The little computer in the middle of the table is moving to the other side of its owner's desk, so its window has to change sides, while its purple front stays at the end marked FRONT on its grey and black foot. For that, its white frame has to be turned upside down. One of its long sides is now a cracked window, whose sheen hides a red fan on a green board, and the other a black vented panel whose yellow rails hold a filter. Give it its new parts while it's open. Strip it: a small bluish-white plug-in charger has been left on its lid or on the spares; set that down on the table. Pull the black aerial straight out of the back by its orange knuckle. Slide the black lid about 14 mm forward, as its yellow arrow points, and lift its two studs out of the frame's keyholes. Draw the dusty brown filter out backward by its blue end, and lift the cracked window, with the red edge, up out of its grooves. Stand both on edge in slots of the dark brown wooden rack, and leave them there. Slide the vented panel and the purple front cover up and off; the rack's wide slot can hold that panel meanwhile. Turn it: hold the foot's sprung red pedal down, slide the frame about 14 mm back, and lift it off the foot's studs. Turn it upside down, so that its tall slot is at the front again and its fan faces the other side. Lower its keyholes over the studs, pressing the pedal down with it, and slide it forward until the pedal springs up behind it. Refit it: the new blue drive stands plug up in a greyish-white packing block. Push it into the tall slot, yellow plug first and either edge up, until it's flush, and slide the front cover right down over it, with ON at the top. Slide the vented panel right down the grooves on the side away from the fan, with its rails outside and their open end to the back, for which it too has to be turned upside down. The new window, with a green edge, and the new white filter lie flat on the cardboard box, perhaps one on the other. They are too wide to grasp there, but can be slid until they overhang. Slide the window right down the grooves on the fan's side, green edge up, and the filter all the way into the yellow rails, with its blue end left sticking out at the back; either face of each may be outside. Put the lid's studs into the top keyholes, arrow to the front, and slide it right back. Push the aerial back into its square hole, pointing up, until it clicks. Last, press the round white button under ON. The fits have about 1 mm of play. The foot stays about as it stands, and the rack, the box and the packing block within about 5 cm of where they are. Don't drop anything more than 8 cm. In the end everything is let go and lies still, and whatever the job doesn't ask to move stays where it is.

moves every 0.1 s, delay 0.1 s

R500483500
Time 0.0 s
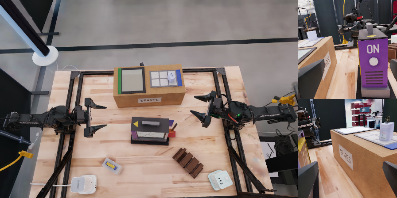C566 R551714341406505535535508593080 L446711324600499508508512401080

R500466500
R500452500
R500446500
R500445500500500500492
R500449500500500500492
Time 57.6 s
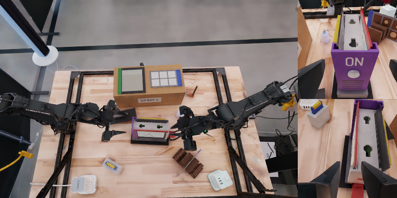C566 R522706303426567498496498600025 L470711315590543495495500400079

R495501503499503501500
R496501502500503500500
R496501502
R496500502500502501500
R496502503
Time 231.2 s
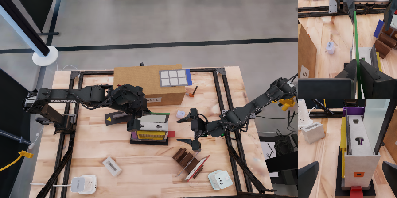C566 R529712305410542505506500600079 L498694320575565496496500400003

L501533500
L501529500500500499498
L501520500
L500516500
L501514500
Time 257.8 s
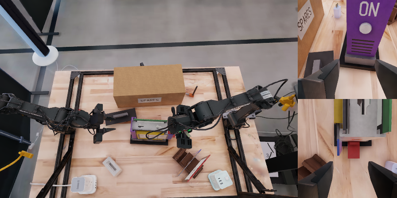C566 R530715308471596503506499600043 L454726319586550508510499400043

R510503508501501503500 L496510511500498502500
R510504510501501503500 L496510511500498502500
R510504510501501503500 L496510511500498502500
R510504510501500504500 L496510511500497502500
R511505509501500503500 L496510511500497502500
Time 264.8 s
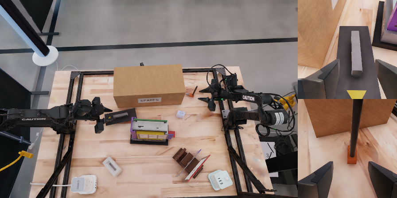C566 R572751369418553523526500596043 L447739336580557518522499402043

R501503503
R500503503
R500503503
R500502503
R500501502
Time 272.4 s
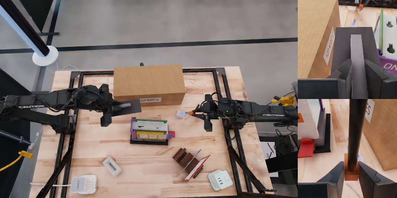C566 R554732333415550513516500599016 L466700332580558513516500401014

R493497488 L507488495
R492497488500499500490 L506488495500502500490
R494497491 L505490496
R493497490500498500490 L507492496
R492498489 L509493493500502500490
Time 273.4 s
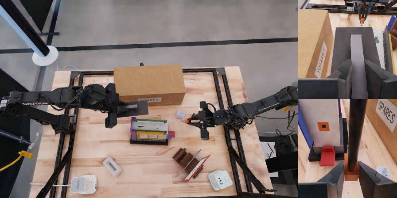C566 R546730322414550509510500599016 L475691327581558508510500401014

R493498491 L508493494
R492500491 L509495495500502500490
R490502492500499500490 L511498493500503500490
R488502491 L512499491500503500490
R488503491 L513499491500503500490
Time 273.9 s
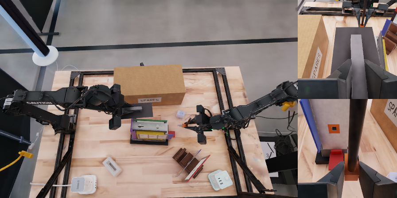C566 R542731317414551507508500600016 L480689324581558505507500400014

R489503490500499501490 L513498491500503499490
R489503490 L513498492500503499490
R489504490500498500490 L512497491
R491502493 L509498494500502500490
R490502496 L509501493500502500490
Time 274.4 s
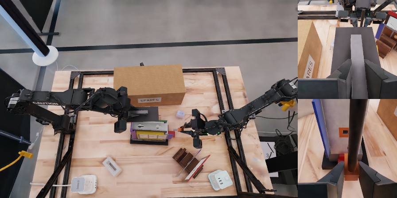C566 R537733312414550506507500600016 L486689320582558502502500400014

R488502497 L510501494500502500490
R490501498 L511503492500503500490
R493499499 L511504492500503500490
R495499500 L512505492500503500490
R495499500 L512504492
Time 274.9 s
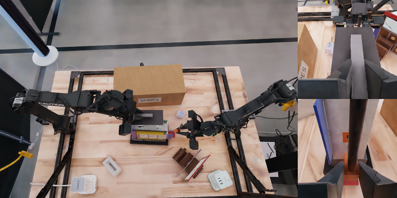C566 R532733311414551505506500600016 L492691316581558498498499400014

R495500499 L511504493500502499490
R496500499 L508504494
R498499500 L505506496
L502508498500501500490
L501509499
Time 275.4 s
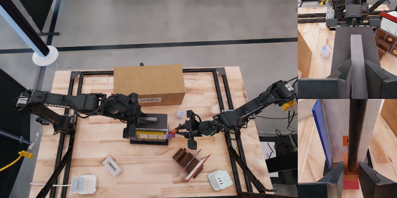C566 R531733311414551505506500600016 L495693314582558496496499400014

L501508500
L501507500
L500508500
L500507500
L500506500
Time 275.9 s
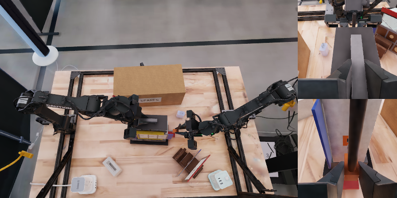C566 R531733311414551505506500600016 L496697314582558496496499400014

L500504499
L500504500
L500505500
L500505500
L500505500
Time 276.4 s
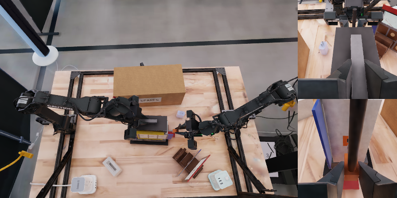C566 R531733311414551505506500600016 L496700314582558496496499400014

L500505500
L500505500
L500505500
L500505500
L500505500
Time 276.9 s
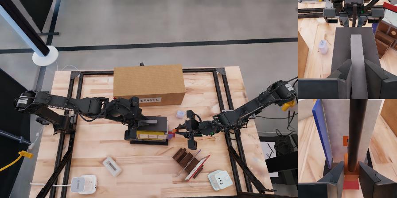C566 R531733311414551505506500600016 L496702314582558496496499400014

L500503500
hold
hold
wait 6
L498501500
L496500499501500499490
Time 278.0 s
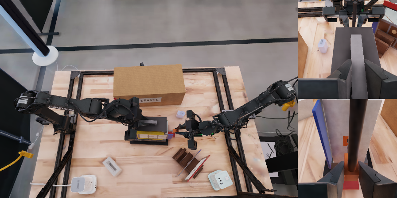C566 R531733311414551505506500600016 L496703314582558496495499400014

L496501499
L496501499
L497503499
L499504499
L500504500
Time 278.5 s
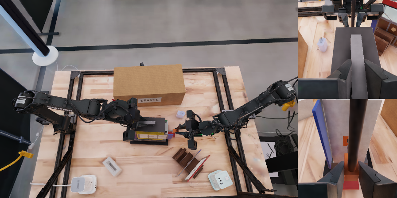C566 R531733311414551505506500600016 L494704313582557496495500400014

L500502500
L500503500
L500504499
L500505500
L500503500
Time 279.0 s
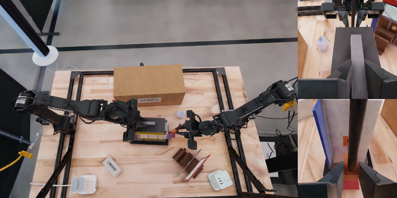C566 R531733311414551505506500600016 L494706313582557496495500400014

hold
hold
L502501500
L504501500
L505501499
L505501499
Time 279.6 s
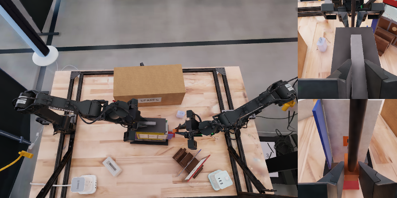C566 R531733311414551505506500600016 L495706313582557496495500400014

L505501499
L505500499
L505500499
L506501499
L505500500
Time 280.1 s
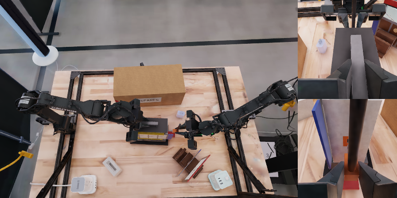C566 R531733311414551505506500600016 L497706313582557496495500400014

L503500500
hold
hold
hold
R498501500
R496500501500500501490
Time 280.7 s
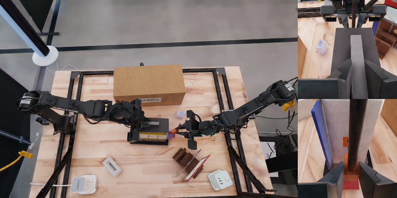C566 R530733311414550505506500600016 L498706313582557496495500400014

R496501501
R496501501
R496501500
R496500500
R496500500
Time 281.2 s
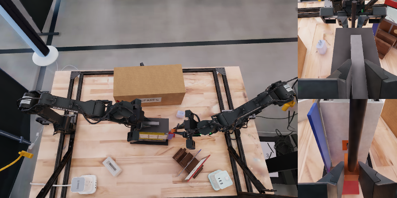C566 R528733311413550505506500600016 L498706313582557496495500400014

R496500500
R497500500
hold
hold
hold
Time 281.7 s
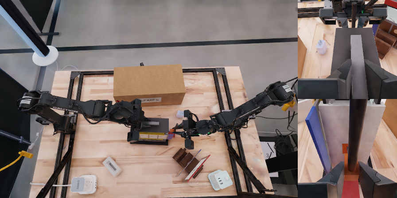C566 R527733311413550505506500600016 L498706313582557496495500400014

hold
R498500500
R496500501
R495500500
R496500500
R496500500
R496500501
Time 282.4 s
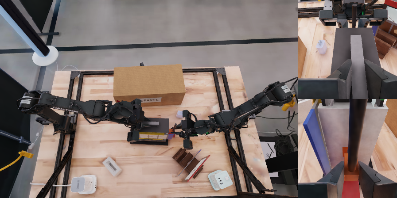C566 R525733311413550505506500600016 L498706313582557496495500400014

R495500501
R497500500
R497500500
R496500500
R495500500
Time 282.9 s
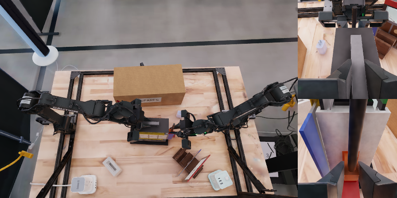C566 R523734311414550505506500600016 L498706313582557496495500400014

R500500500
R500500500
hold
hold
hold
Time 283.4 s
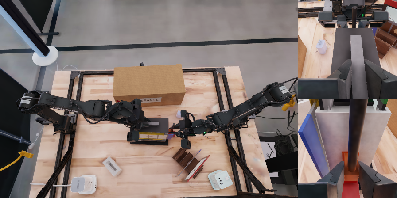C566 R523734311414550505506500600016 L498706313582557496495500400014

R499500500500500500523
R499500500500500500523
R500500500500500500519
hold
hold
hold
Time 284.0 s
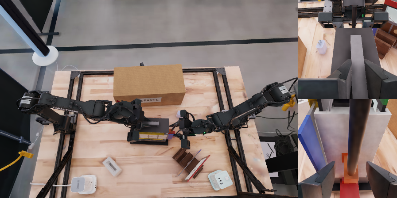C566 R523734312414550506506500600037 L498706313582557496495500400014

hold
R509490499
R519482499
R522476498
R520472499
R515468499
R513468499
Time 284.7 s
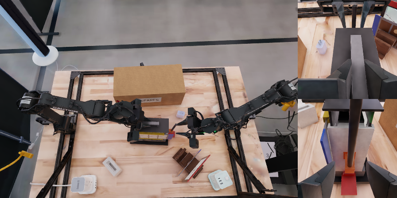C566 R531723311414550505505499600037 L498706313582557496495500400014

R507480499
R502493500
hold
hold
hold
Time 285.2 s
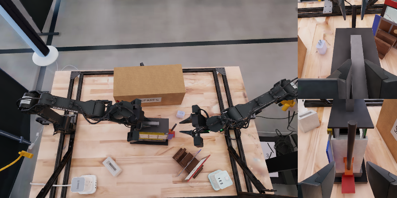C566 R534716311413550505506499600037 L498706313582557496495500400014

hold
L500501500500501500527
L500500500500501500527
L500501500500500500522
L500499500500500500505
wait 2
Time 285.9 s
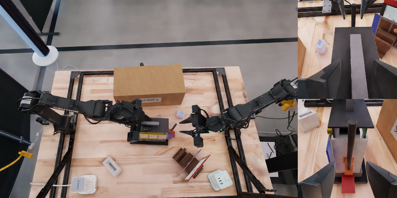C566 R534716311414550505506499600037 L498707313582557496495500400039

hold
L494488501
L487476501
L476477503500499499460
L468485503500499499460
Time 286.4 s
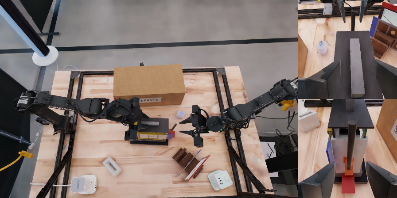C566 R534716311413550505506499600037 L495701313582557496494500400033

L478495503501499500474
L478500502500500498494
L471506503500500497500
L465508504500500496500
L467512504499500495500
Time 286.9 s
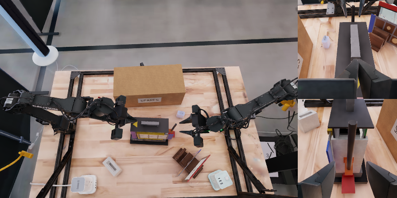C566 R534716311413550505506499600037 L481699314584554496495501400000

L469517503499501495500
L471520502499501495500
L479526502500500495500
L487533502500500496500
L491534501500501497500
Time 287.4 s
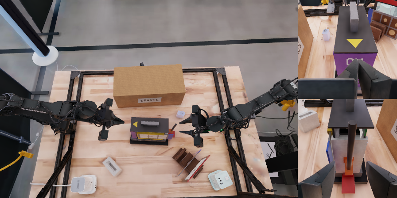C566 R534716311413550505506499600037 L467709315588546495494500400000

L498529500
L503524500500500498500
L505520500
L504517500
L503513499
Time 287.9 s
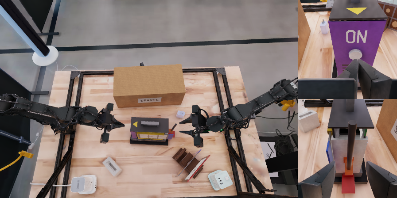C566 R534716311413550505506499600037 L467722315590543495494500400000

L502507500
L504504500
L506503500
L506502500
L505502500
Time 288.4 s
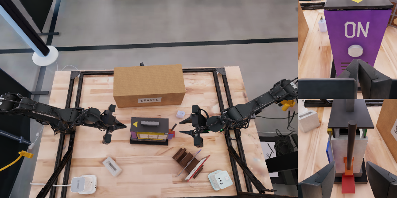C566 R534716311413550505506499600037 L468725315590543495494500400000

L505502500
L505502499
L505501500
L504501500
L502501500
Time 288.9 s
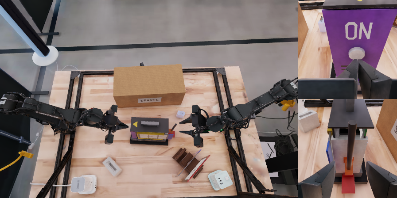C566 R534716311413550505506499600037 L471726315590543495494500400000

hold
hold
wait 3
L502500500500500499500
L504500499
L504500499
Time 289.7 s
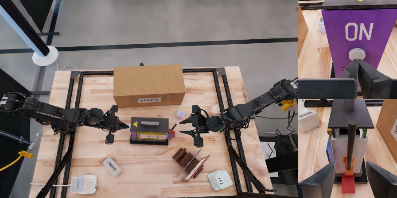C566 R534716311413550505506499600037 L471726315590543495494500400000

L504500500
L504499500
L504499500
L504500499
L504500499499500500500
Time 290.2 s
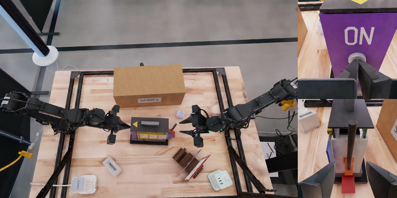C566 R534716311413550505506499600037 L473726315590543495494500400000

L504499500
L504499500
L505499500
L504499500
L500500500
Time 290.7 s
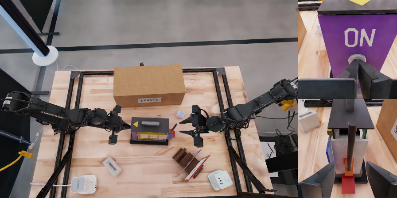C566 R534716311413550505506499600037 L475727315590543494494500400000

L500500500
hold
hold
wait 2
L492498501500500500540
L483496501500500500540
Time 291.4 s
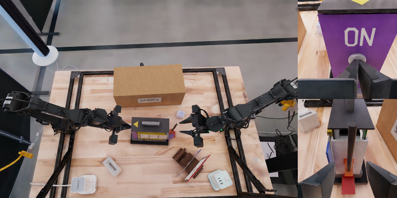C566 R534716311413550505506499600037 L475726315590543494494500400004

L475489502500500500540
L472481503500500500540
L470476503500500501528
L469473503500500501514
L481482502
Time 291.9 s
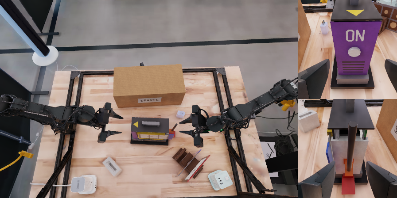C566 R534716311413550505506499600037 L462718315590543494494500400068

L494495501
hold
hold
hold
hold
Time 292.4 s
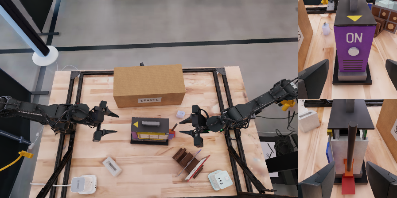C566 R534716311413550505506499600037 L459715315590543494494500400069

hold
hold
hold
hold
hold
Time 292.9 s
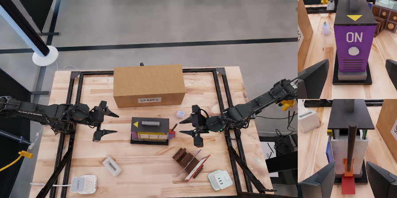C566 R534716311413550505506499600037 L459715316590543494494500400069

hold
hold
hold
hold
hold
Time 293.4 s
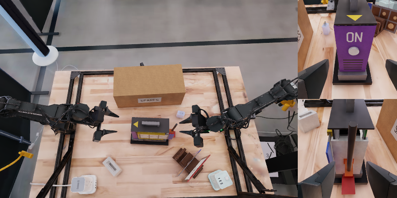C566 R534716311413550505506499600037 L459715316590543494494500400069

done
